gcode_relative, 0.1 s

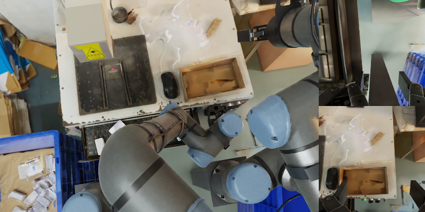R 382 -306 416, 47 -1 -88, 1 -100 2, 87. L 185 -232 -57, 2 0 -100, -1 -100 0, 53. Camera 78 8 1013, 25 -4 -97, -17 -99 0

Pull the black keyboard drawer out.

T2 G91 G1 X0.3 Y-0.2 Z-0.4 A-0.1 B-0.3 C0.0 S52.2
